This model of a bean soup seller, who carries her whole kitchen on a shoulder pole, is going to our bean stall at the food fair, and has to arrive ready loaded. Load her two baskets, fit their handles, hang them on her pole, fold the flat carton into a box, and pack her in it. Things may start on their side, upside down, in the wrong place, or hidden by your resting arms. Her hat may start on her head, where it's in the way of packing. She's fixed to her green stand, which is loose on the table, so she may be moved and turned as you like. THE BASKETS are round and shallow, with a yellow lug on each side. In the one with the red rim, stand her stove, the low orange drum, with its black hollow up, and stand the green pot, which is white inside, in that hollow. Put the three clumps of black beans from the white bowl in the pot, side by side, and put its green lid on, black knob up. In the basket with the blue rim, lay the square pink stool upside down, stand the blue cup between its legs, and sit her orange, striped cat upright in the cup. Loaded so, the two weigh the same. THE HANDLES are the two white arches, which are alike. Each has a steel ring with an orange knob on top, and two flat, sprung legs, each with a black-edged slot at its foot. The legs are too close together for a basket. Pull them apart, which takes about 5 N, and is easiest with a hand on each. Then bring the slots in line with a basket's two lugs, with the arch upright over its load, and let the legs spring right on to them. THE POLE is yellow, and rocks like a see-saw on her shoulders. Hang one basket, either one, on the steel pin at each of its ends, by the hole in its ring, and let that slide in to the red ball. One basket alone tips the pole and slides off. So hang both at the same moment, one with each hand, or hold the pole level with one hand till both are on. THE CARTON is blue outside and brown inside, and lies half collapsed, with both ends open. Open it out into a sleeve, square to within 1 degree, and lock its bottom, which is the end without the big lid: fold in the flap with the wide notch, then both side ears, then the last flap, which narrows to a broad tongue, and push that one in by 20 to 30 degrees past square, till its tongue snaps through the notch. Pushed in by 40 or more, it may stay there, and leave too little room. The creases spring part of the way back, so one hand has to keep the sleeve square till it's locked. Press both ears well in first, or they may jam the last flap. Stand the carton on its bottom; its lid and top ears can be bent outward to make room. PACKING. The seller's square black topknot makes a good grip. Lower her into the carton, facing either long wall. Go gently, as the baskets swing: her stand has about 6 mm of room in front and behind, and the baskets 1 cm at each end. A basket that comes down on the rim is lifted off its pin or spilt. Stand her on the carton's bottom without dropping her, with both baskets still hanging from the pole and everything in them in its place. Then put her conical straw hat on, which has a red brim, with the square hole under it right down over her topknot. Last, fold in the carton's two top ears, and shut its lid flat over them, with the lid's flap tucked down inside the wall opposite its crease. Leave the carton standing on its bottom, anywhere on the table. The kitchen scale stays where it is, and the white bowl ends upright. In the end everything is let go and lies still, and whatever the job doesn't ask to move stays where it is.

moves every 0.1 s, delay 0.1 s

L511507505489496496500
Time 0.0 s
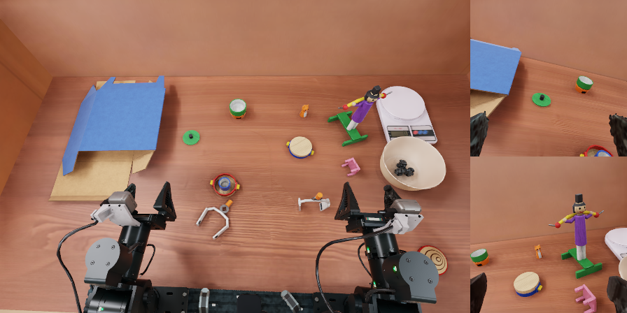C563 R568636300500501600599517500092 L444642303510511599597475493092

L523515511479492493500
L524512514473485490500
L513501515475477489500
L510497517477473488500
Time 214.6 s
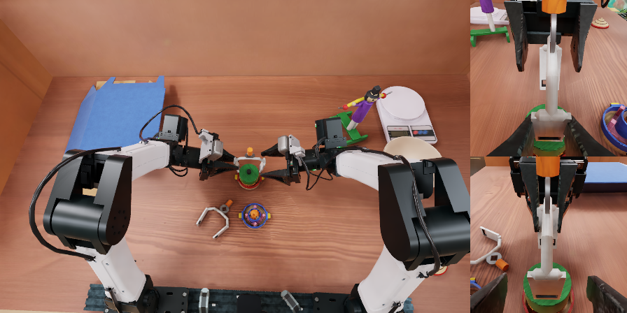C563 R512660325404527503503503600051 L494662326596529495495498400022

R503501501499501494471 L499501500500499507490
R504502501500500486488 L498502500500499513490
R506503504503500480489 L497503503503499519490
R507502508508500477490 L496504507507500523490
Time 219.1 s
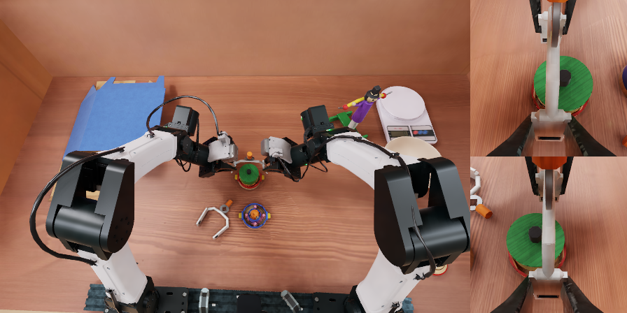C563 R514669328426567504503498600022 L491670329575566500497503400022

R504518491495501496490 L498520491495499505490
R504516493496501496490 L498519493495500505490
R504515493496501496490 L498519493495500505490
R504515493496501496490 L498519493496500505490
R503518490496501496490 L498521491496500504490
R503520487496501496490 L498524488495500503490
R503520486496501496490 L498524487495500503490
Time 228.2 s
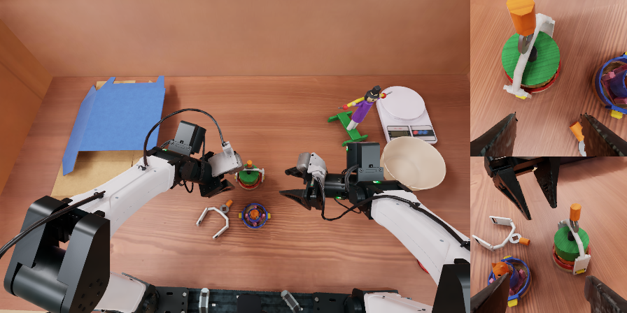C563 R525652308413541525533513593059 L488668316555583512531493405048

R504470474485510519500 L489499486490460519488
R504475479488508515500 L489499488491460519492
R503482486490506511500 L491499489494463518495
R503486490493504509500 L494497492498466515500
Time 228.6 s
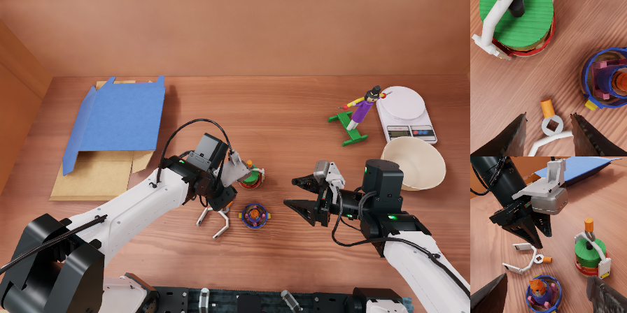C563 R527645300410529532540529587061 L487670306531594512561491421034

R502490494495502506500 L497501502503475509500
R502492496497501504500 L496508508505482505500
R501493498499500503500 L495510510504489503500
R501494498 L493513503501493504500
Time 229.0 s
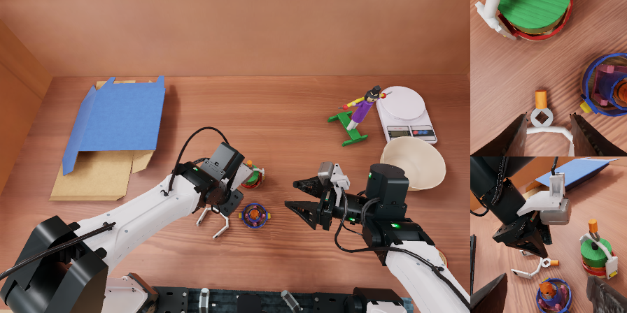C563 R527643299409527533541535584061 L488671304520596517576496435034

R501494498 L494510500500495504500
R501494498 L495505501501496503500
R501494498 L496504501501497502500
R501494498 L496503501502497502500
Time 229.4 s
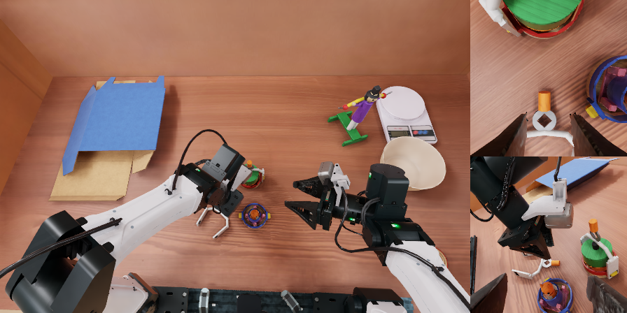C563 R527643299409526533541536584061 L487673304518597517578496437034

R501494498 L496503500501497502500
R501494498 L495503500501498503500
R501495499 L496502501501498502500
R501497499 L496502501501498502500
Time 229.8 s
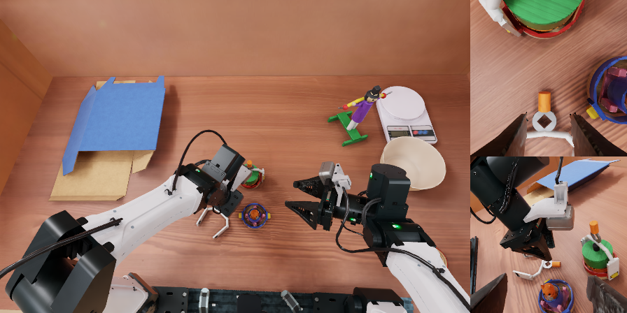C563 R527642299409525533540536584061 L487674304519597517578496437034

L496502501501498502500
L496502501501498502500
L496502501501498502500
L496502501501498502500
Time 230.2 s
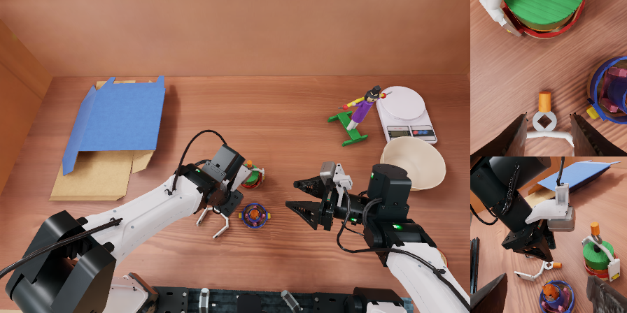C563 R527642298409525533540536584061 L487674304518597518578497438034

L497502501
hold
hold
hold
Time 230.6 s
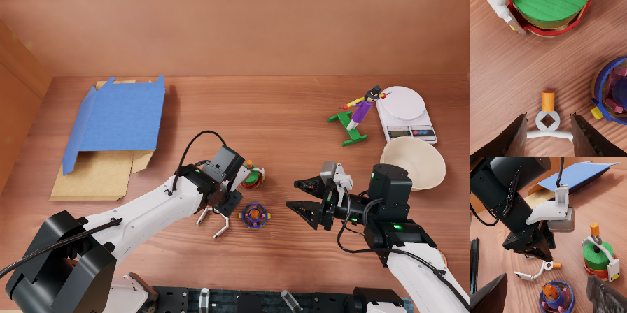C563 R527641298409524533540536584061 L487674304517597518579498438034

hold
L500515501
L500529502
L498532498
L497526496498499502500
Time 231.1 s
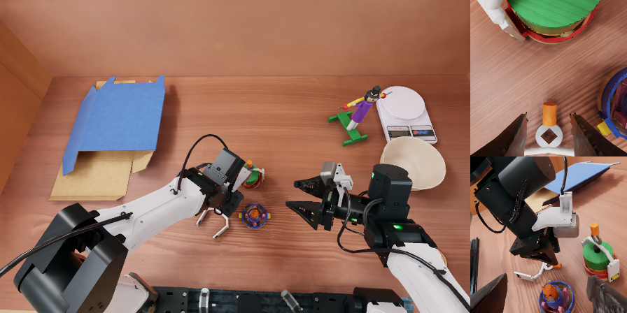C563 R527641298409524533540536584061 L487680305517596520579498439034

L499515499
L500511500
L500508499
L500506499
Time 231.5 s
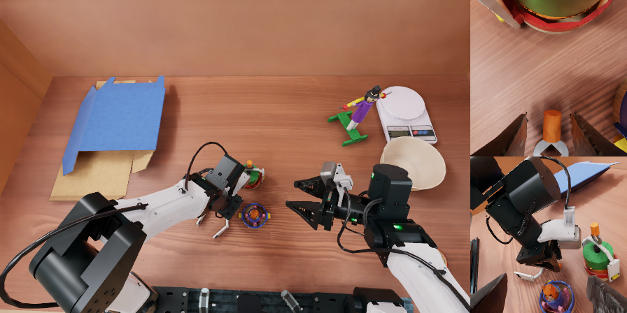C563 R527641298409525533540536584061 L487685305516597520580499439034

L500504499
L500502499
hold
hold
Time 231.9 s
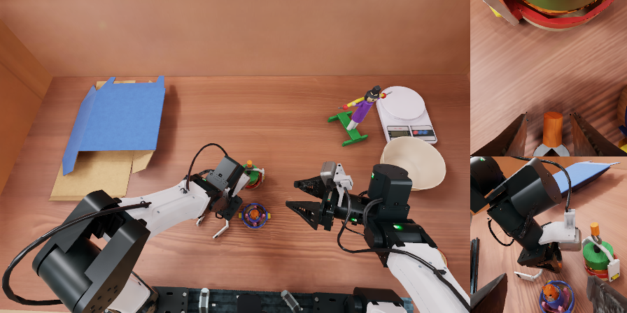C563 R527642298409525533540536584061 L486687305516597519580499440034

hold
R490502503 L501500499500501500473
R480505505 L501500499500501500473
R476508506 L504495503501501499488
R477514507493502499500 L506489507503501498495
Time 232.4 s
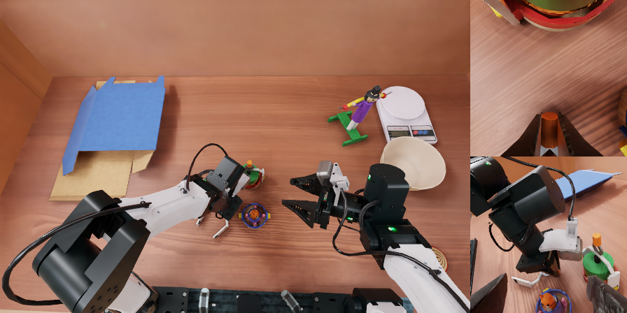C563 R524640299408522532538531587061 L486687305516597520580499440012

R484514508492504499500 L506484507503501498495
R489511508494504499500 L506479507503501498495
R494509506495504498500 L507468508503501497490
R496507505496503498500 L509457511505501496490
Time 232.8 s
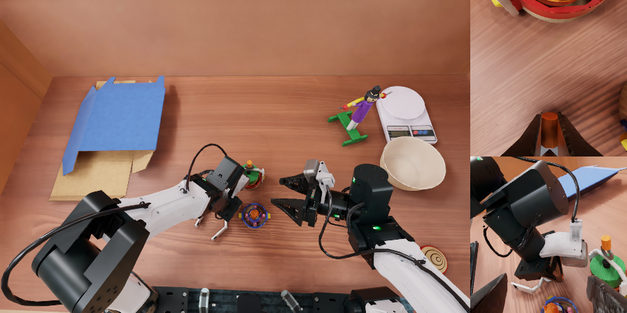C563 R519643301408522532538534586061 L485686304514597517580499440012

R497506504498502498500 L511447514506501495490
R497505503 L511443514506501495490
R497505503 L516441516517499489490
R497504503 L521439518527497483490
